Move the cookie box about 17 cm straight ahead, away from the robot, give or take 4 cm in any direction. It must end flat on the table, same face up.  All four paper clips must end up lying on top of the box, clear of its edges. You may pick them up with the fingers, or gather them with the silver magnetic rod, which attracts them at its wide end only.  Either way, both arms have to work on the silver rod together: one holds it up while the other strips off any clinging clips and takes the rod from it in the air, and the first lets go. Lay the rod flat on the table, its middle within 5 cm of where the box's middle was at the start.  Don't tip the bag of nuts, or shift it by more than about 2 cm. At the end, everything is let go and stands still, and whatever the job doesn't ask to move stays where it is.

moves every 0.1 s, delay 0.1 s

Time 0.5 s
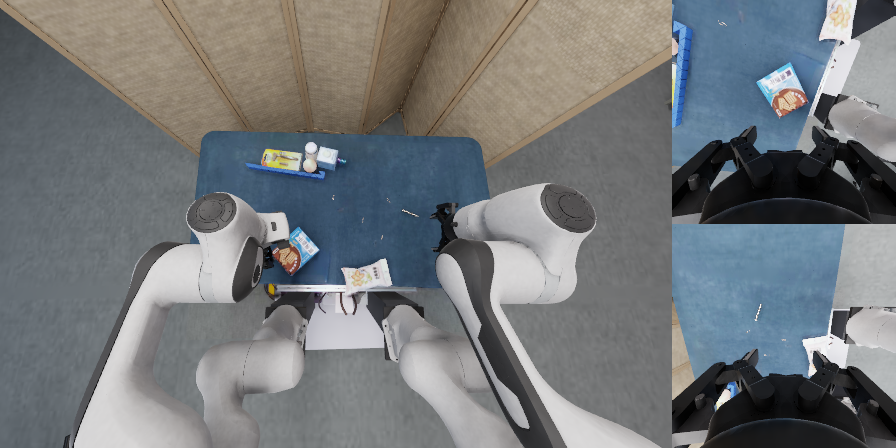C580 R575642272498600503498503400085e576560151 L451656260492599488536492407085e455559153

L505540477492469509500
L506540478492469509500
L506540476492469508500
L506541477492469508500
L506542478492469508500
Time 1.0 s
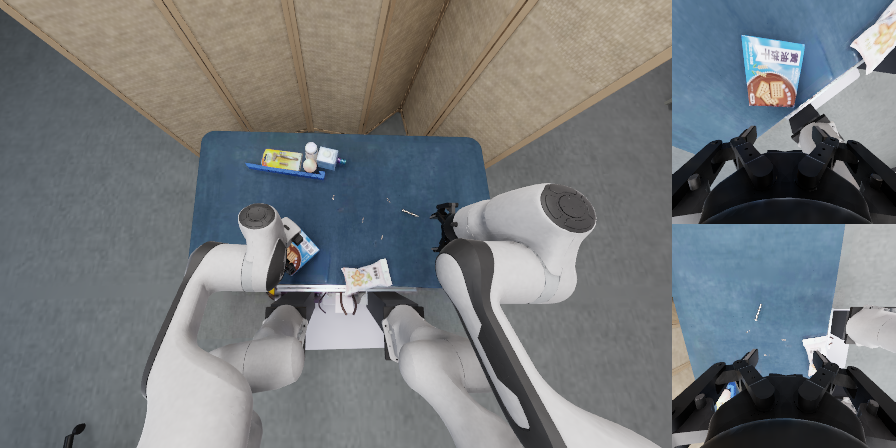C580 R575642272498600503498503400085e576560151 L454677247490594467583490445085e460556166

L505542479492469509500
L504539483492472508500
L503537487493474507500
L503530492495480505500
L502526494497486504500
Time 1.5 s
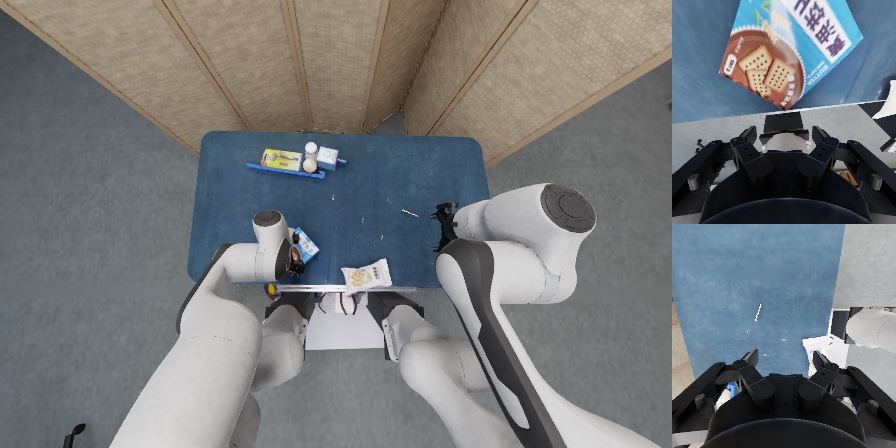C580 R575642272498600503498503400085e576560151 L455697238498587451600498493085e459552186

L501517497499493502500
L500513497
L499506499
L500502500
hold
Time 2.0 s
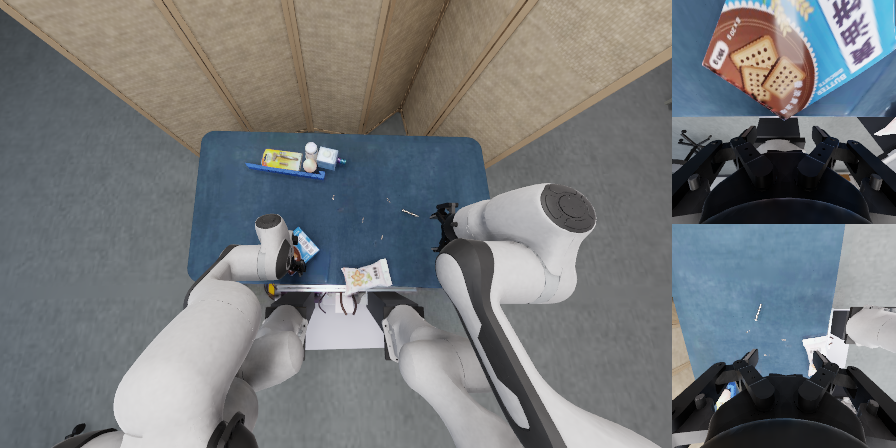C580 R575642272498600503498503400085e576560151 L456702236500587451600500499085e456552195

hold
hold
hold
R500500500500500500460 L500508500
R500500500500500500460 L500516501
R500500500500500500460 L502527502
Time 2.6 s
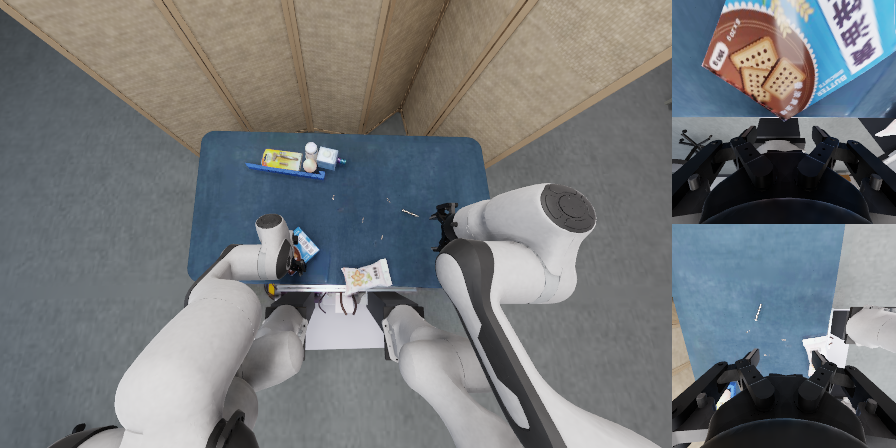C580 R575642272498600503498503400072e576560151 L456705236499587451600500499085e455553199

R500500500500500500460 L502531504
R500500500500500500466 L501520511
R500500500500500500475 L500508518
R500500500500500500485 L498498526
R500500500500500500495 L499499529
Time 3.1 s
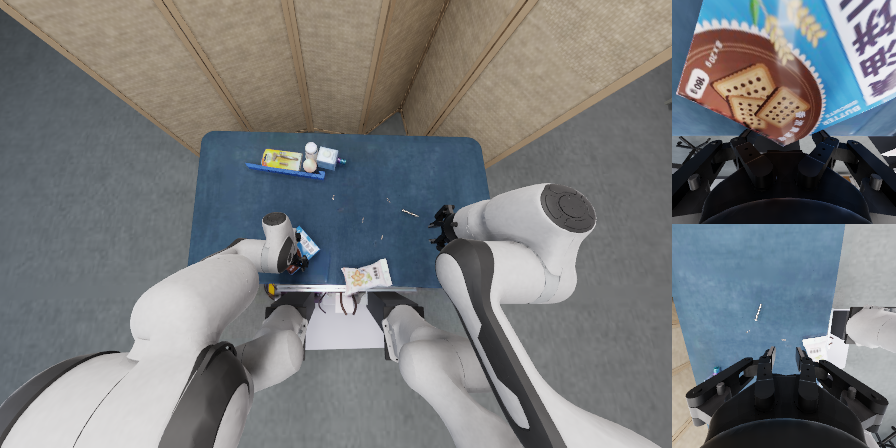C580 R575642272498600503498503400028e576560152 L456712243499587451600500498085e449557214

R499506504 L499502536
R498512509 L499502542
R496523517500490500500 L499501546
R495529522500480500500 L499501546
R496533524500472500500 L498501546
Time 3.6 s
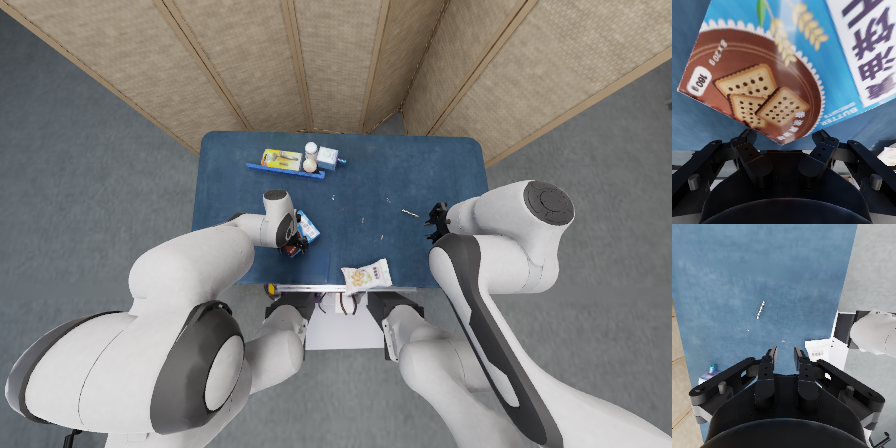C580 R574650277498600503513503401029e577557160 L456713264500587451600500499085e445562225

R498533525500469499500 L498501546
R497532525500468499500 L498501541
R496532526500468499500 L499502534
R496533526500468500500 L499497520
R496533526500468500500 L499492511
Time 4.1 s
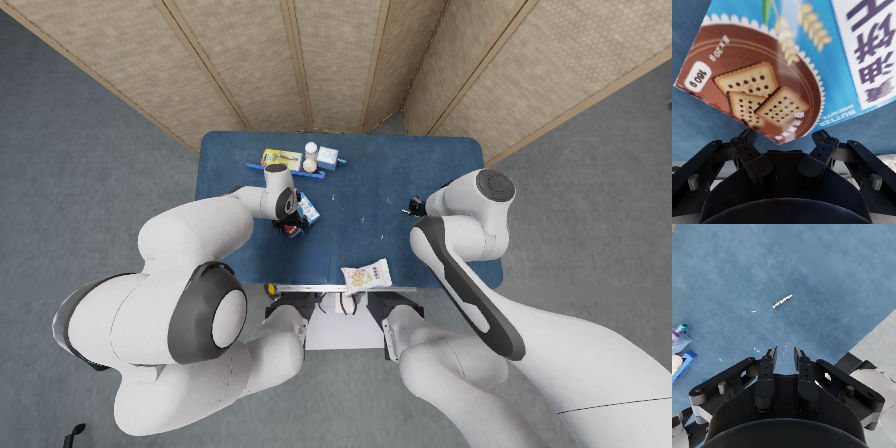C580 R572667289498600502568502426029e579553182 L456712283500587451600500499085e443566232

R496532526500468500500 L497476500
R495532526500468500500 L495463496
R496533525500468500500 L477458502505502499500
R496533525500468500500 L459464510511504498500
R495533526500468500500 L443477516515505498500
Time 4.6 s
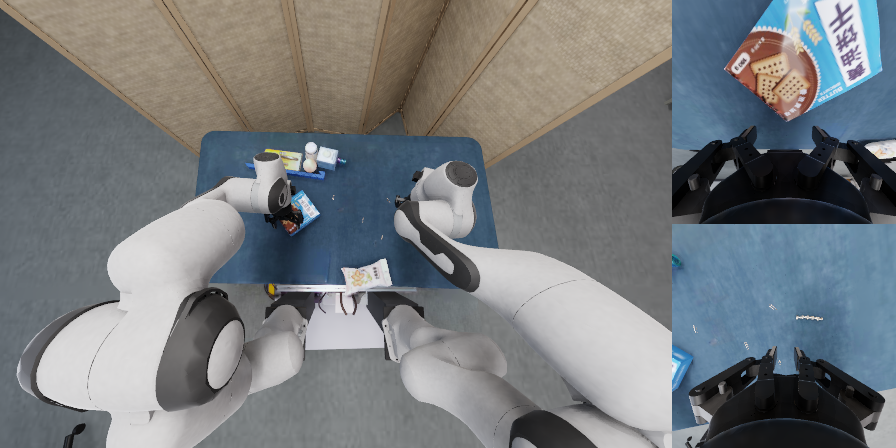C580 R569684302499600500598501479029e575554205 L446696286499591457600500496085e444561223

R495532526500468500500 L440485518516506498500
R495533526500469500500 L443487521516507498500
R495533525500468500500 L443486521516507498500
R496531523500471500500 L446485520515506498500
R497529521500474500500 L452487518514505498500
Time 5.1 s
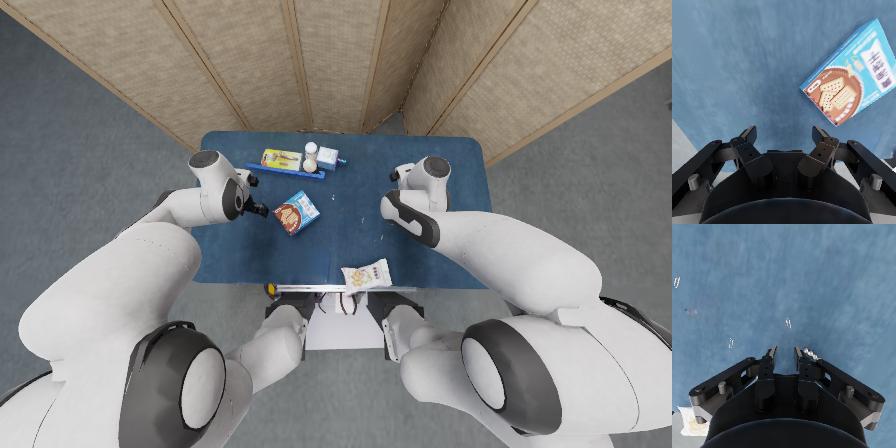C580 R567701314500600500593500538029e570562225 L415687297498599486599500484085e442557213

R498524517500481500500 L464490515511504498500
R498521514500488500500 L470492512509504499500
R498515510500495500500 L482495507506503499500
R498511507 L489497505504501499500
R499505503 L497499502
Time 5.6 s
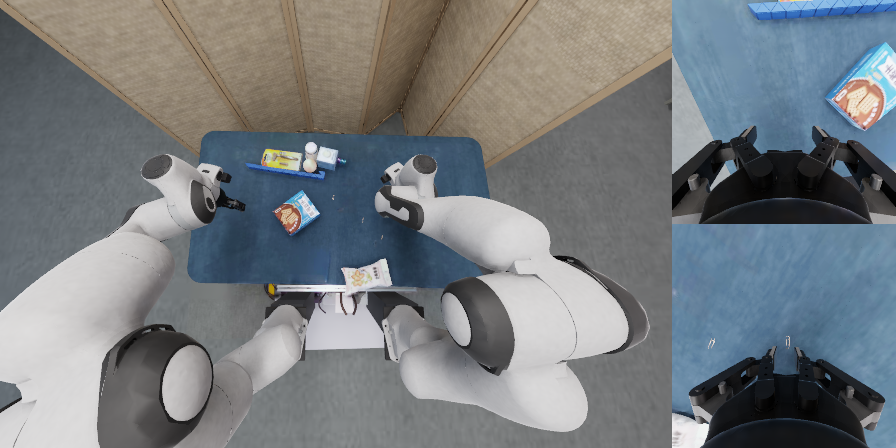C580 R566711320500600500583500555029e568568235 L401683302499600500598501479085e439556211

R500502502
hold
hold
hold
hold
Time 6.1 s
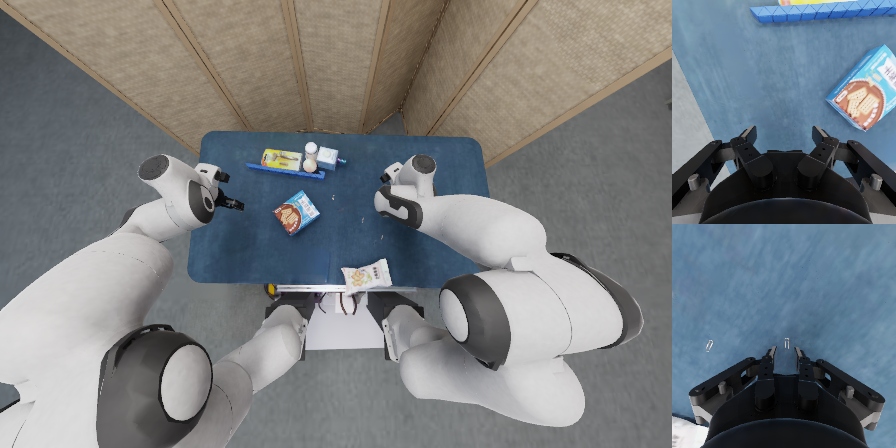C580 R566711320500600500583500555029e568569236 L401683303500600500598500479085e439556211

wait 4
R500503501
R500505502500501500500
R499507503
R499506503500502500500
R500506503
R500505503500502500500
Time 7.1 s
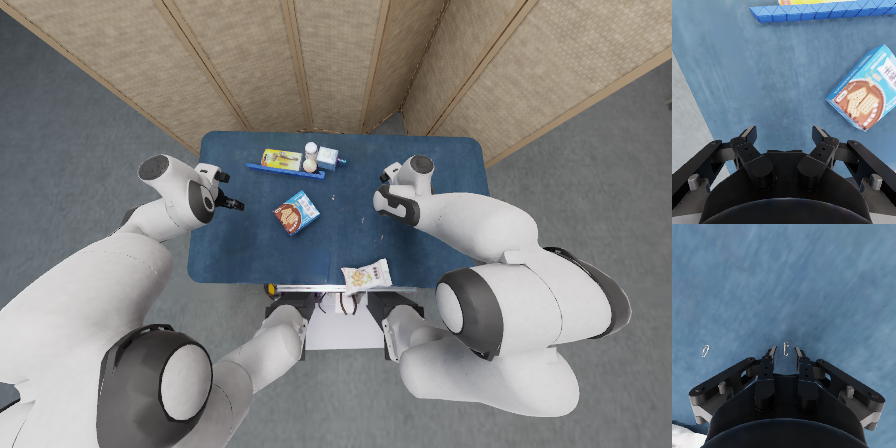C580 R566714321500600500585500553029e568571239 L401683303500600500598500479085e439556211

R500505502
R499504500
R500504499
R500504500
R500504500
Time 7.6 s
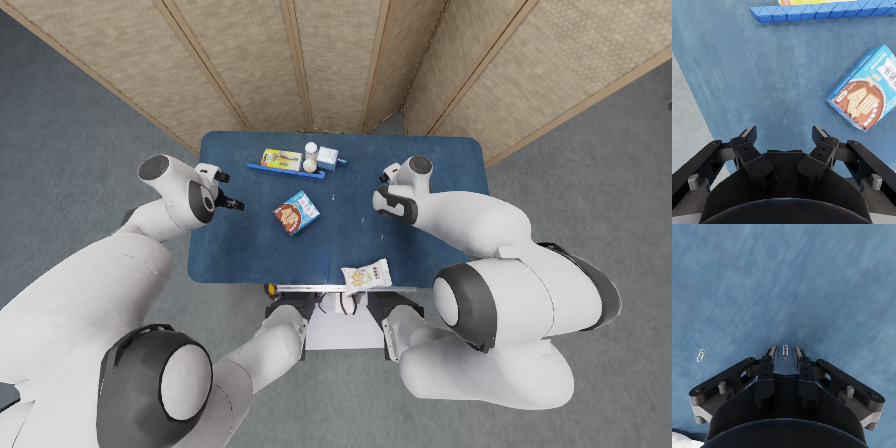C580 R566716322500600500585500552029e568572240 L401683303500600500598500479085e439556211

R500504500
R500504500
R500505500
R500500500
hold
R500499500
hold
R500499499500500500472
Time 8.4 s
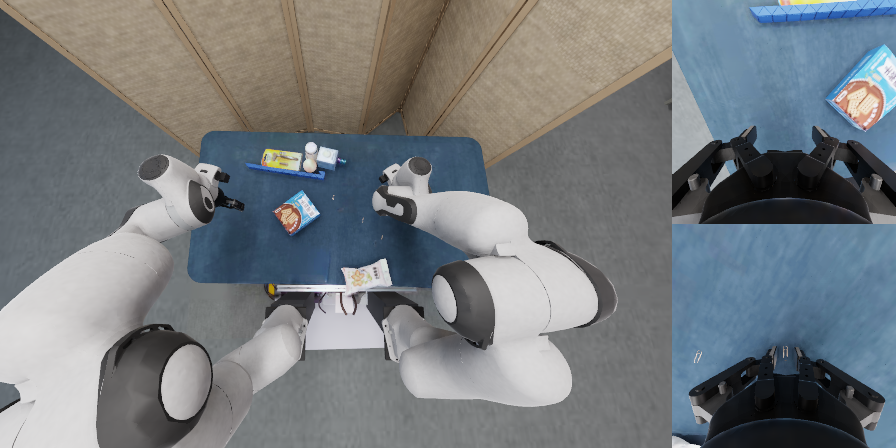C580 R566717322500600500585500552029e568573241 L401683303500600500598500479085e439556211

R500499499500500500472
R500499499500500500475
R500499499500500500485
R500499499500500500493
R500499499500500500493
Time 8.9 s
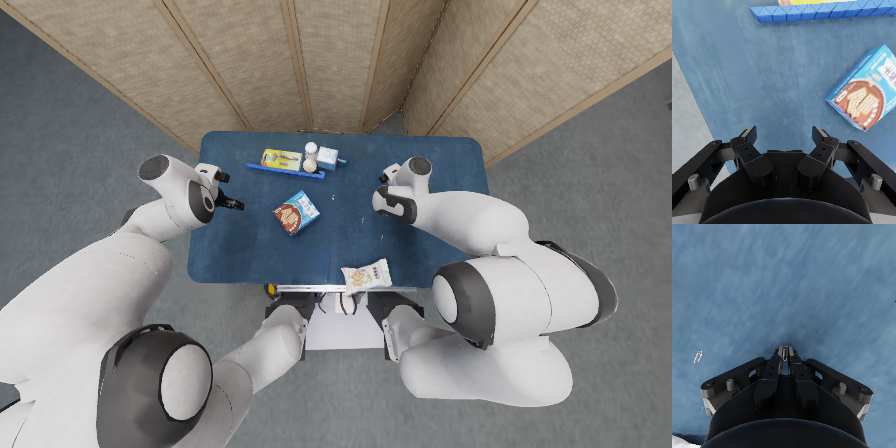C580 R566717322500600500585500552008e568572240 L401683303500600500598500479085e439556211

R500499499500500500493
R497493499
R494487498
R479475494
R467468490499501499493
R450475486499502499493
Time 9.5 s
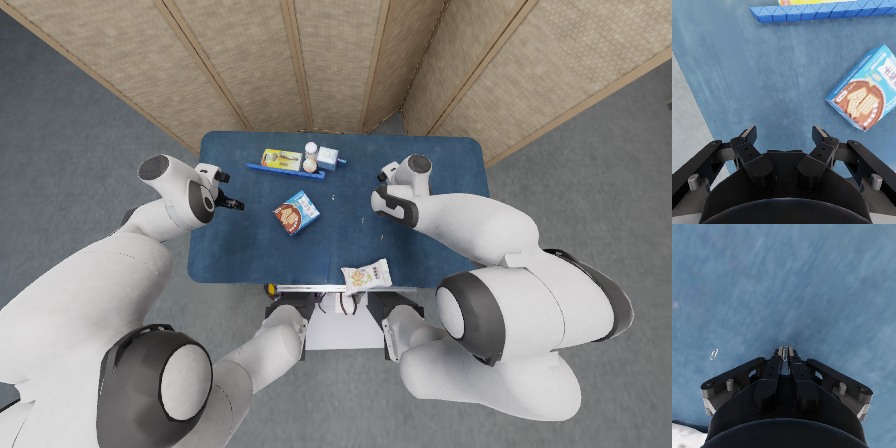C580 R558708320499600500586500552008e566569236 L401683303500600500598500479085e439556211

R444486485500503499493
R441497485500503500493
R442496485500503500493
R442494486500503499493
R442493486500503499493
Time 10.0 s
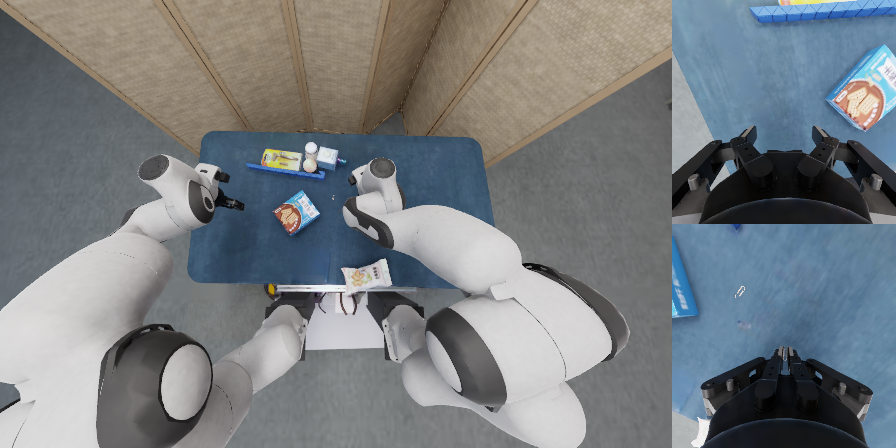C580 R527703312499600500588501547008e558566229 L401683303500600500598500479085e439556211

R441495486500503499493
R442496487500503499493
R442497488500503499493
R440496487500503499493
R441495487500503499493
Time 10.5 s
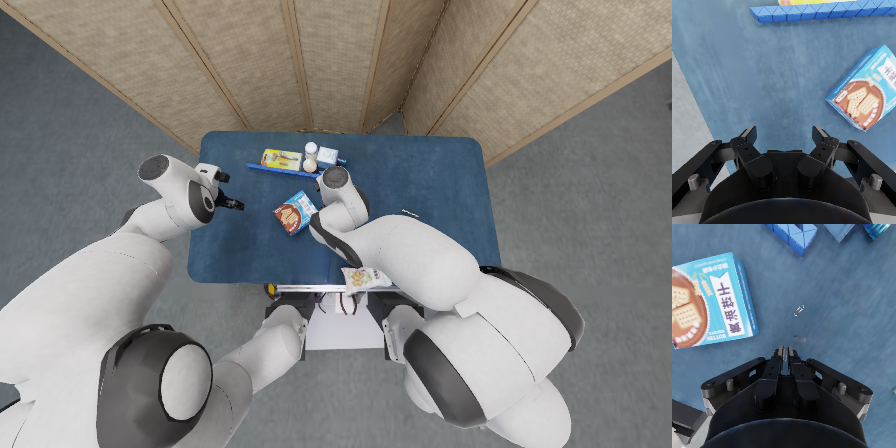C580 R495700304499600500590501543008e549567227 L401683303500600500598500479085e439556211

R441495487500503499493
R443496488500503499493
R447497489500503499493
R456504492
R463510493500502499493
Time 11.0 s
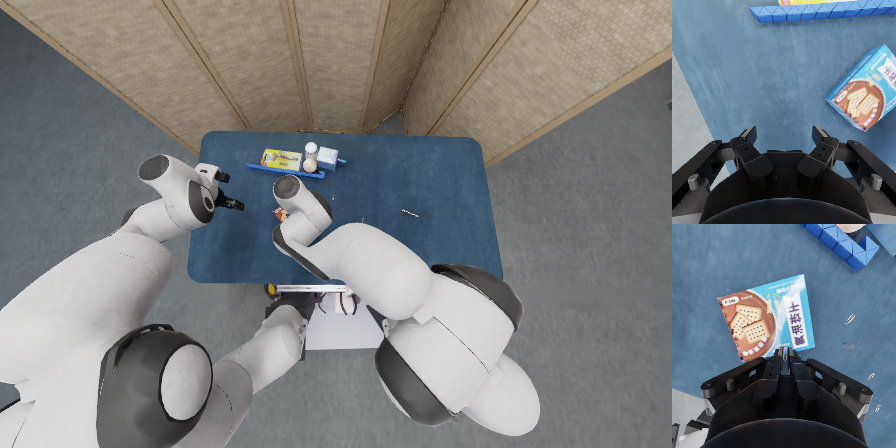C580 R466698296499600500592500539008e539573227 L401683303500600500598500479085e439556211

R475517496
R481518498
R491513500
R494509501
R498504501
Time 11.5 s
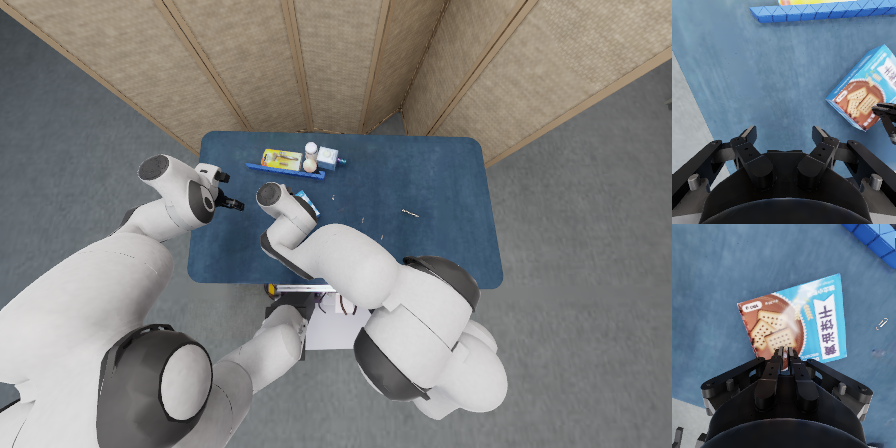C580 R458705295500600500593500538008e533578229 L401683303500600500598500479085e439556211

R498502501
hold
hold
hold
hold
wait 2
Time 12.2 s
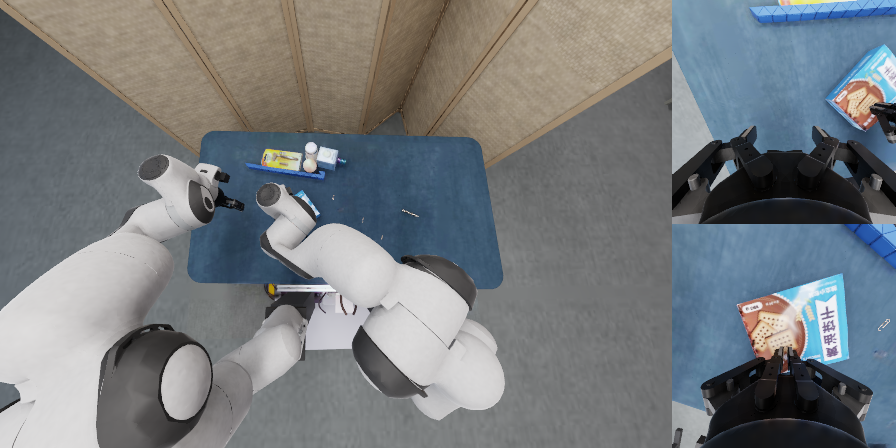C580 R458706295500600500593500538008e533579230 L401683303500600500598500479085e439556211

R500499500500500500521
R500499500500500500521
R505492499500500500519
R509486498500500500510
R530480494
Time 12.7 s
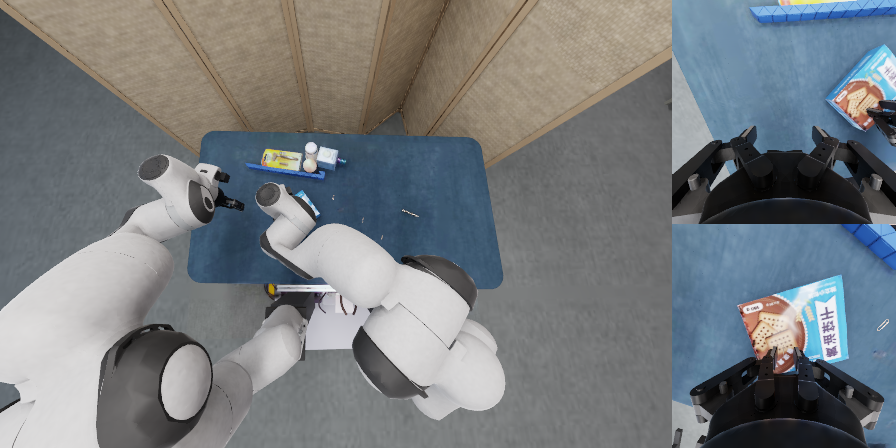C580 R459703295500600501593500537028e535576228 L401683303500600500598500479085e439556211

R547479490499502500500
R563491487499503501500
R565500486500502501500
R565508484500502501500
R565506485500503501500
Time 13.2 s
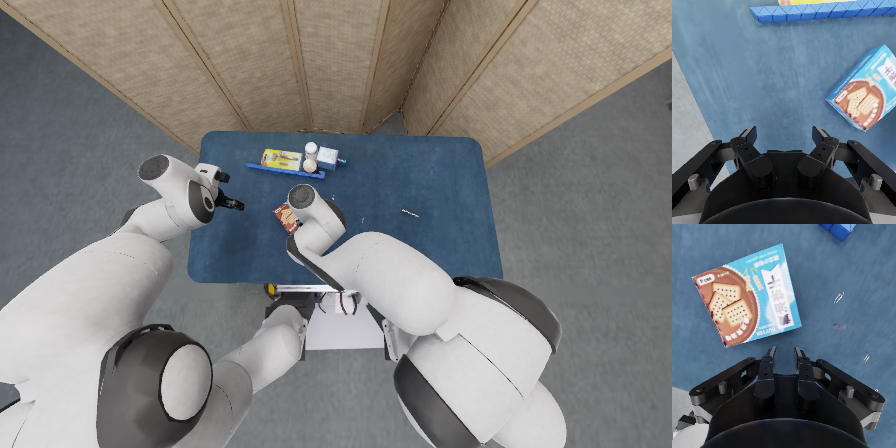C580 R488700289501600500594499533028e548565221 L401683303500600500598500479085e439556211

R565502486500503501500
R566503486500502501500
R564504486500502501500
R565505486501503501500
R565504486501503500500
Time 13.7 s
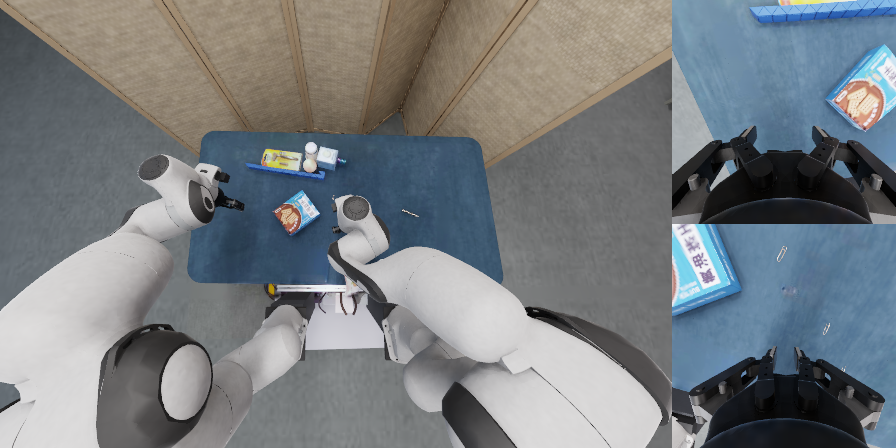C580 R522702283500600500596500528028e561558213 L401683303500600500598500479085e439556211

R565504485500502500500
R560507487500502500500
R555510490501502501500
R539518492
R527522493500501501500
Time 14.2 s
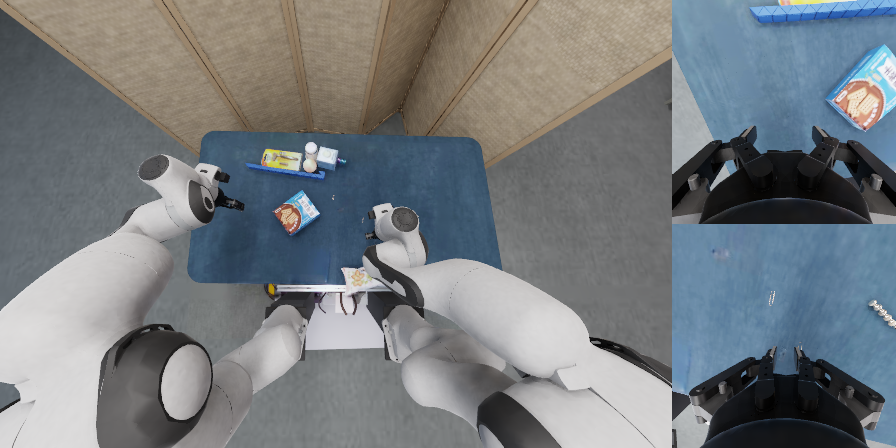C580 R552707277500600500597500524028e569555210 L401683303500600500598500479085e439556211

R512519497
R507513499
R503504501
hold
hold
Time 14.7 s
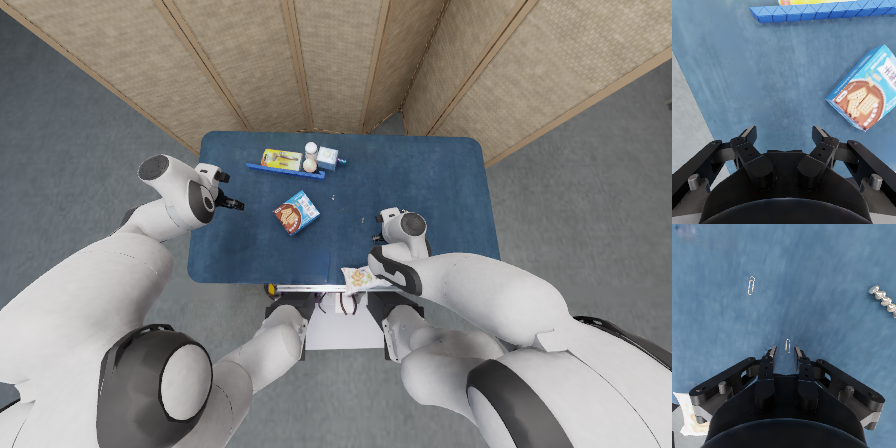C580 R556713276500600500597500524028e568557215 L401683303500600500598500479085e439556211

hold
hold
R500503500500501500500
R501506501
R501506502500502500500
R502506503
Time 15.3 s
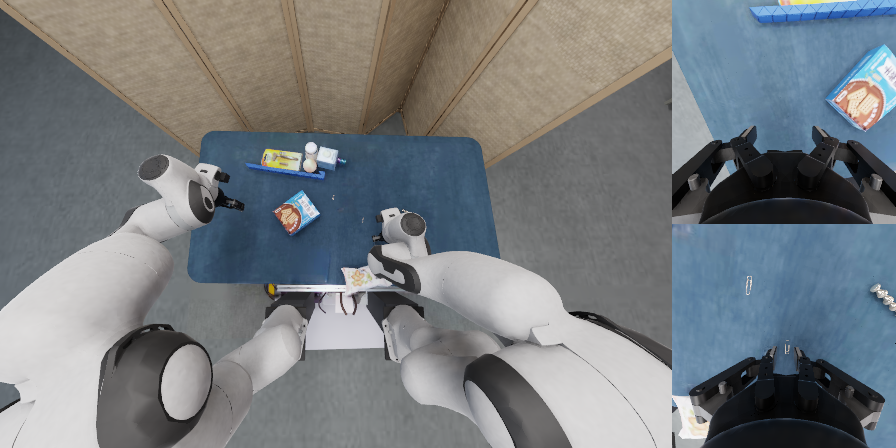C580 R556715276500600500598500522028e567558217 L401683303500600500598500479085e439556211

R502505502500502500500
R501505501
R500504501
R499503501
R500503500
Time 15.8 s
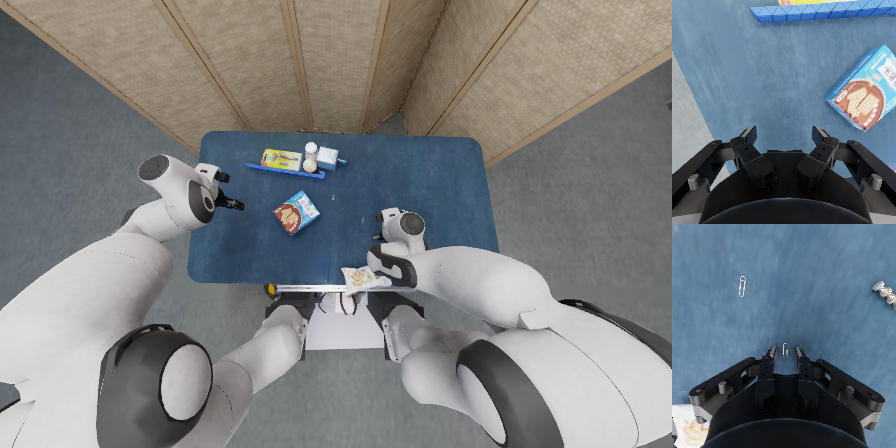C580 R556717277500600500598500520028e567559220 L401683303500600500598500479085e439556211

R500503500
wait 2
R500500500
hold
R500499500
R500498499
hold
R500498499500500500472
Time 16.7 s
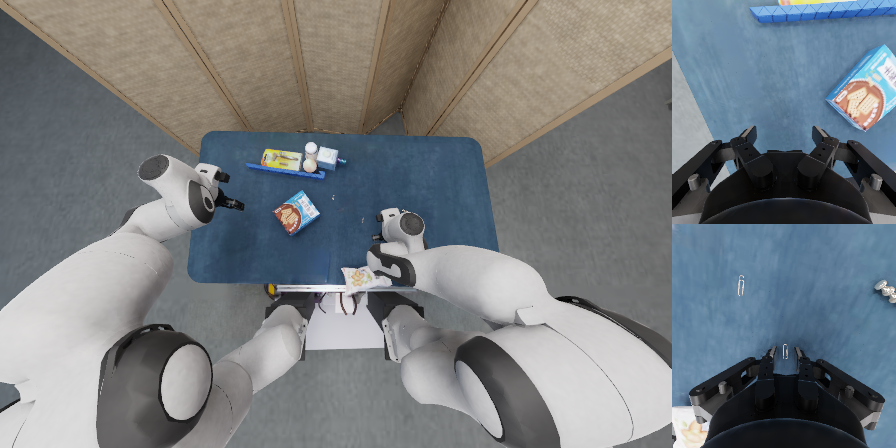C580 R556717277500600500598500520028e567559220 L401683303500600500598500479085e439556211

R500498499500500500472
R500498499500500500476
R500498499500500500485
R500499498500500500493
R500499499500500500493
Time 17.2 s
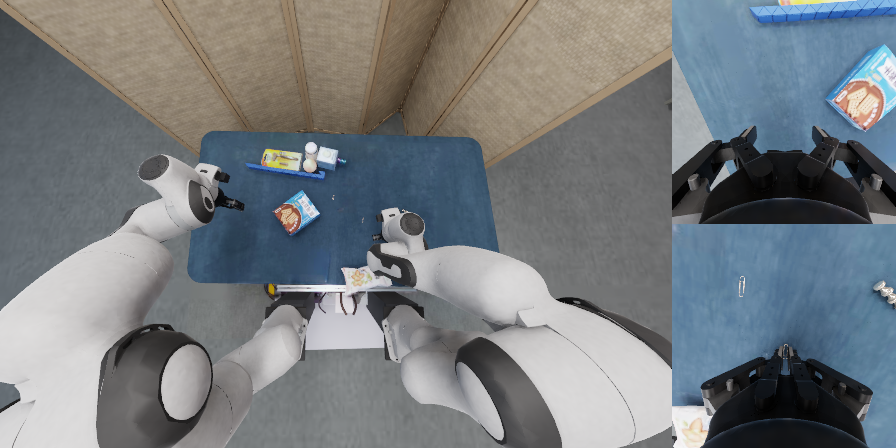C580 R556717277500600500598500520008e567559219 L401683303500600500598500479085e439556211

R500500499500500500493
hold
R497492501
R493485502
R477472506
R464466510499502500493
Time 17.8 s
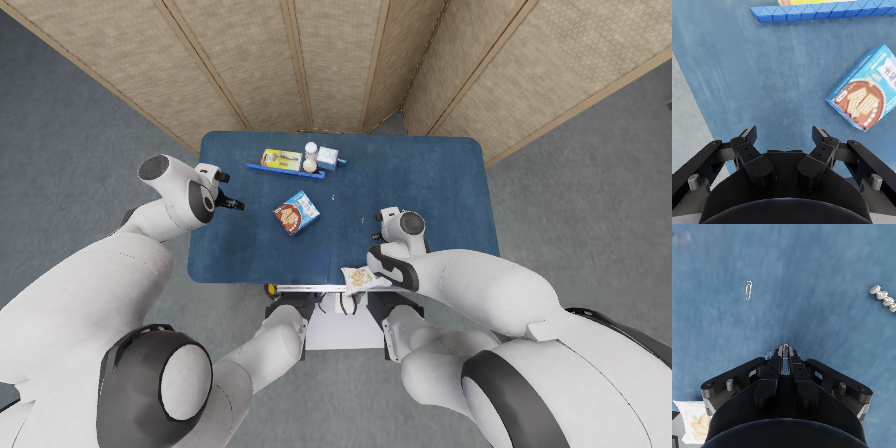C580 R553711278499600501598500520008e566558216 L401683303500600500598500479085e439556211

R447474516
R441487518499503499493
R438498519500503499493
R438497520500503499493
R439493521
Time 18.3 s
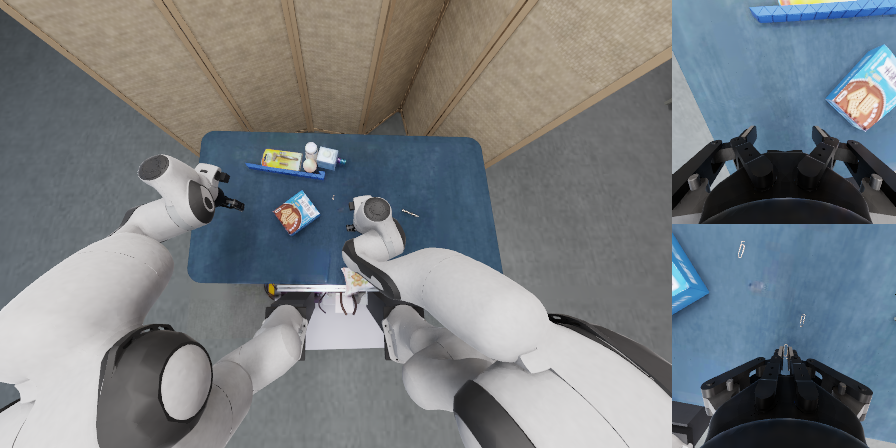C580 R522703287499600501599501516008e560559215 L401683303500600500598500479085e439556211

R439493521499503499493
R438495520499503499493
R439496521500503499493
R441494521
R443495520500502499493
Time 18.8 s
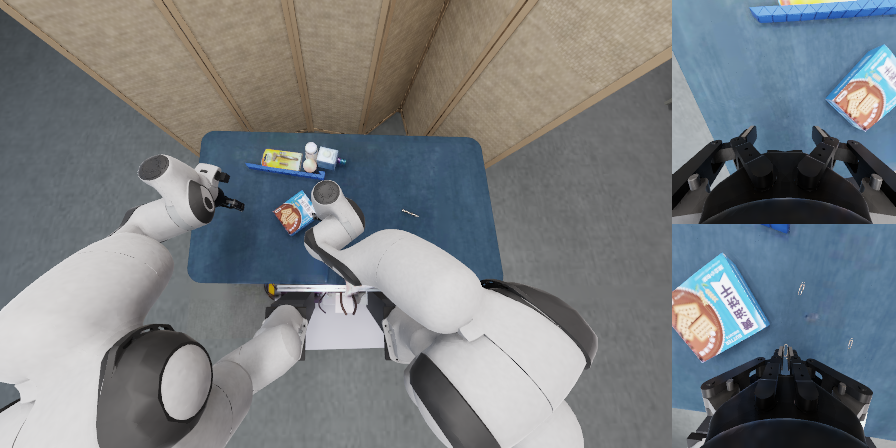C580 R490699297500600501599500511008e549566224 L401683303500600500598500479085e439556211

R450501517499503499493
R457507515
R472515511
R480519508
R490515504
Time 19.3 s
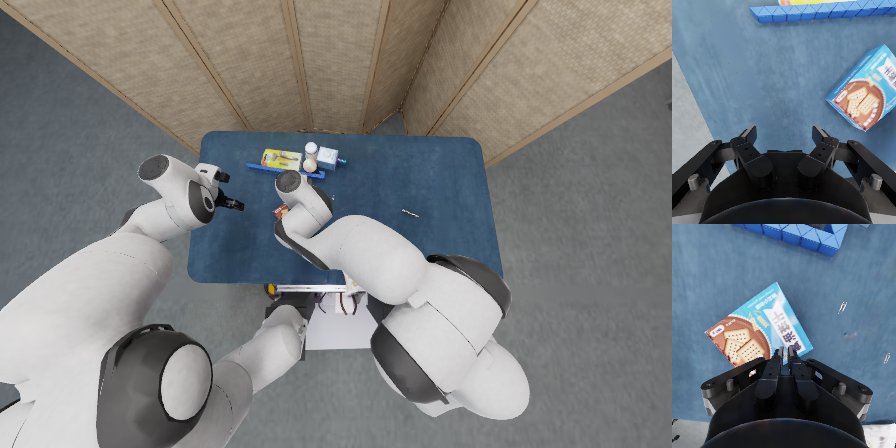C580 R470703303500600500600500509008e539575231 L401683303500600500598500479085e439556211

R493510503
R498503502
R499502502
R500501502
R500502502
R500501501
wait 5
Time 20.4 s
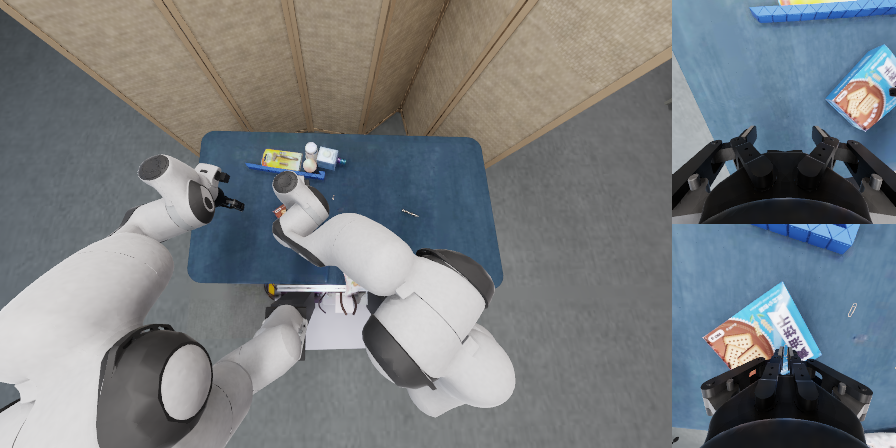C580 R469705303500600500600500509008e537578233 L401683303500600500598500479085e439556211

R500501501500501500521
R500500501500501500521
R504493500500500500519
R508487500500500500510
R528481497
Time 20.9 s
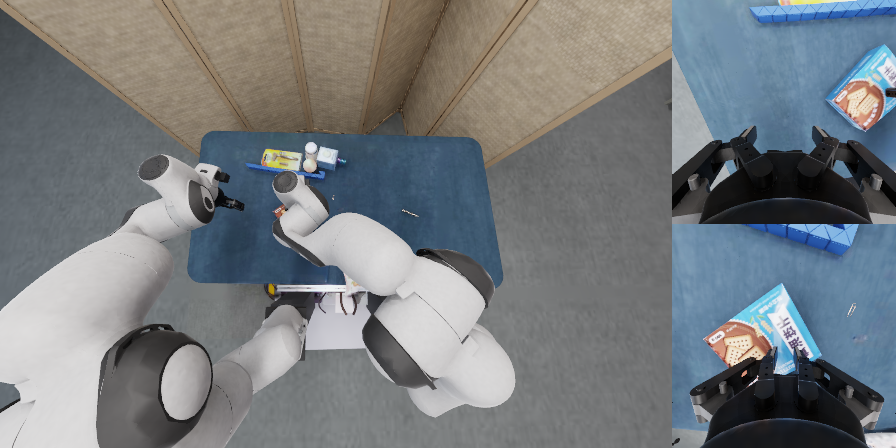C580 R470703304500600500600500508028e540576231 L401683303500600500598500479085e439556211

R544479495500501500500
R560491494500502501500
R563502494500502501500
R564510493500502501500
R563508493500502501500
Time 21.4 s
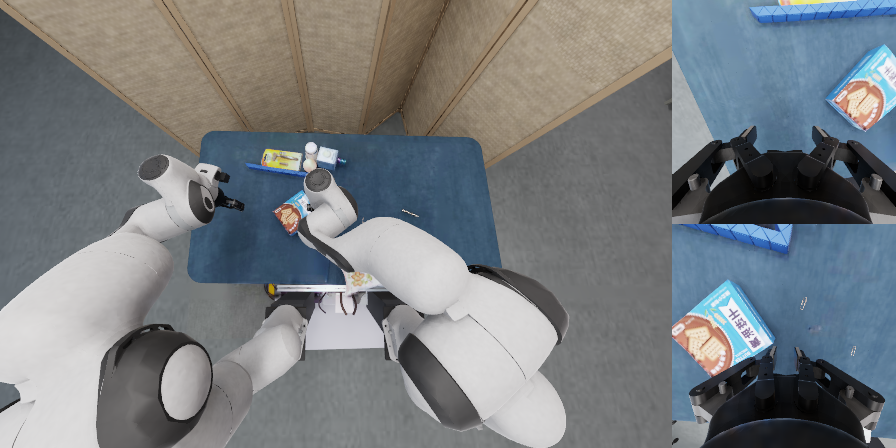C580 R498701302501600500600499504028e551566226 L401683303500600500598500479085e439556211

R562504493500502501500
R563504493500502500500
R556510495500502500500
R550515495500502501500
R534520496
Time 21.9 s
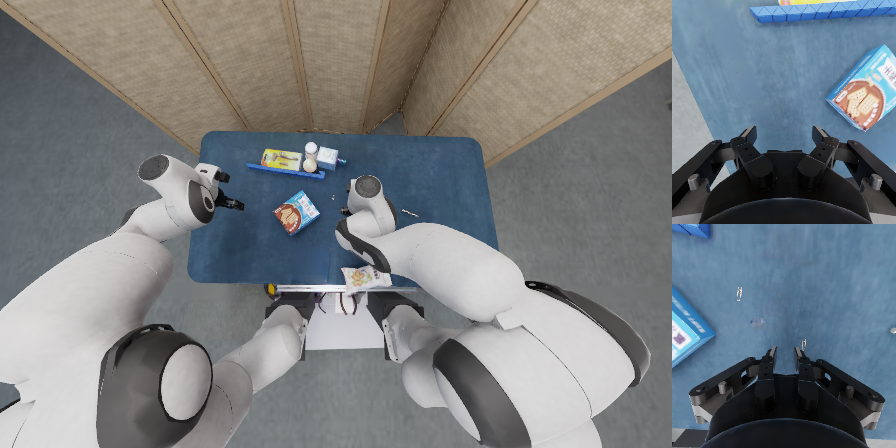C580 R529705299501600500600499500028e560562224 L401683303500600500598500479085e439556211

R524523497
R510518499
R505512500
R502503500
hold
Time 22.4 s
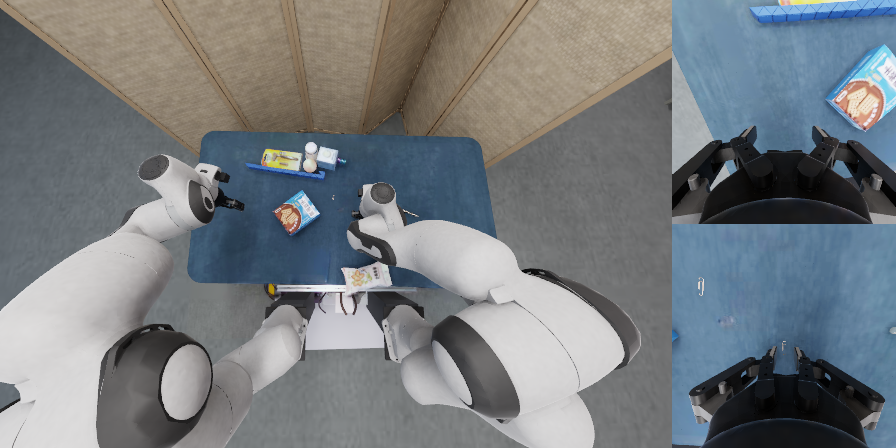C580 R536713299500600500600500500028e561564228 L401683303500600500598500479085e439556211

hold
hold
R500503500
R500506500
R499507500
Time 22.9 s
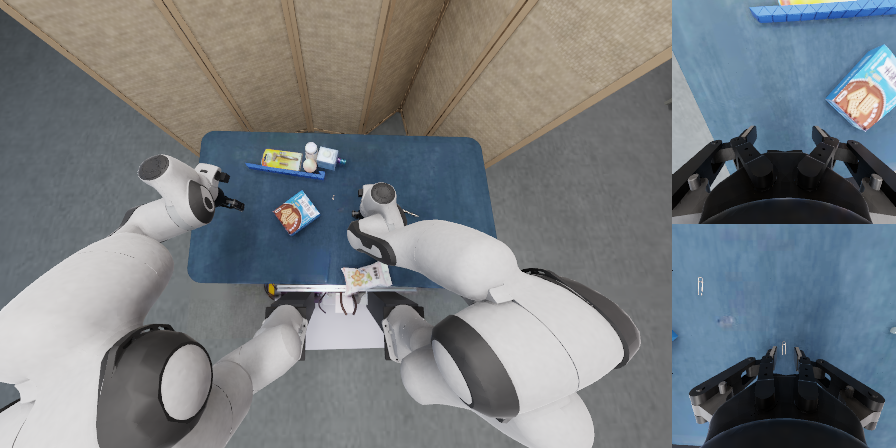C580 R536714298500600500600500500028e561564228 L401683303500600500598500479085e439556211

R498506500
R498505500
R498505500500499500500
R499505501
R499503501
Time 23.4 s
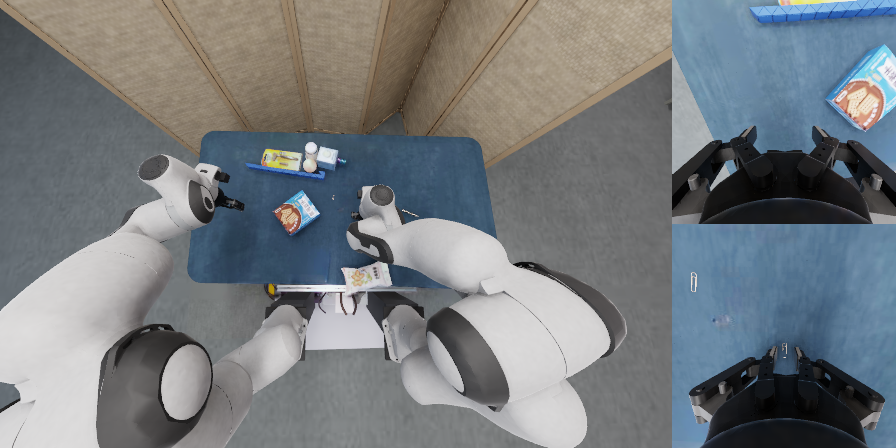C580 R535716298500600500600500501028e560566230 L401683303500600500598500479085e439556211

R499502501
R499503500
R499503500
hold
hold
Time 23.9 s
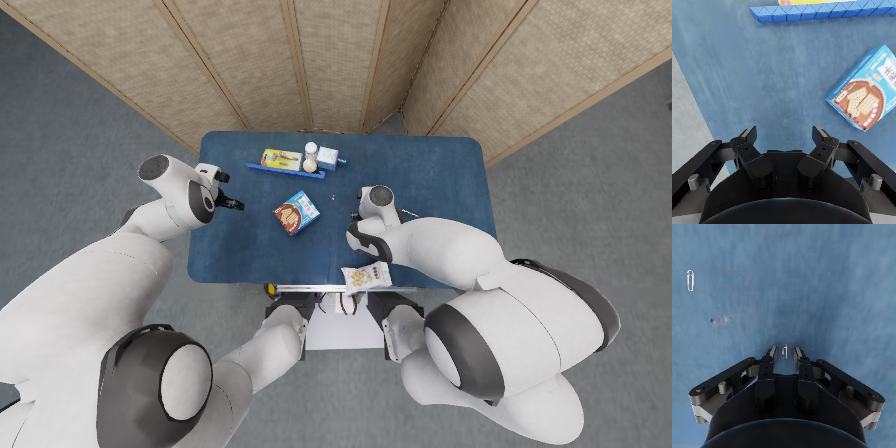C580 R535717298500600500600500501028e560566231 L401683303500600500598500479085e439556211

R500500500
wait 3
R500500500500500500472
R500499500500500500472
R500500500500500500476
R499500499500500500485
